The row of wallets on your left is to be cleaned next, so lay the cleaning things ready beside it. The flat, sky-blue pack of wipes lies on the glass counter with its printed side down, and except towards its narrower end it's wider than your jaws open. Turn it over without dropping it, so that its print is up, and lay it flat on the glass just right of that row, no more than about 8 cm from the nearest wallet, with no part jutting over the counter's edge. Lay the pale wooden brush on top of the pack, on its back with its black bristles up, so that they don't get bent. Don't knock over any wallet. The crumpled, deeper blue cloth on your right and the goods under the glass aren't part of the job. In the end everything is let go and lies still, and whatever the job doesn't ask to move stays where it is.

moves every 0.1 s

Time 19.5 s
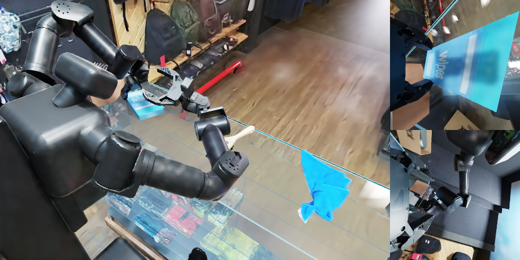C544 R451649482413478543549463579103e518669372 L425708527473589537419499442085e378605507

hold
hold
hold
hold
L500500500500500500520
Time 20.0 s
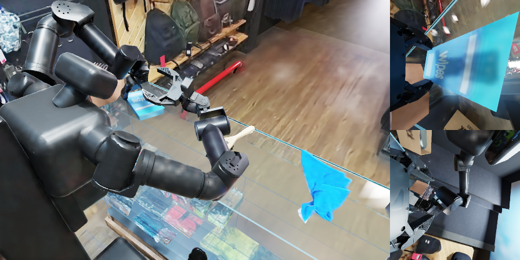C544 R451649482413478543549463579103e518669372 L426708527473589537419499442085e378605507

L500499500500500500520
L500499500500500500517
L500500500500500500509
hold
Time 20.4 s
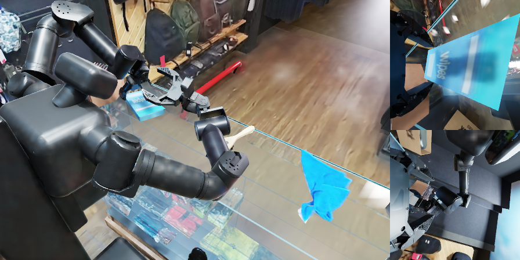C544 R451649482413478543549463579103e518669372 L426708527473589537419500442104e378605507

hold
hold
L504487495e500492497
L512464485e503479489
L515456482e503474486
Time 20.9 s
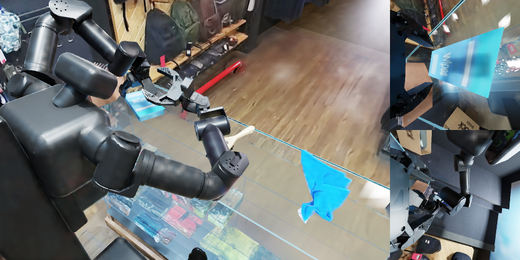C544 R451649482413478543549463579103e518669372 L428700524472589536419498441104e379602505

L511473491e501484491
L503492498
hold
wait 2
R506510493503498492500e504492500
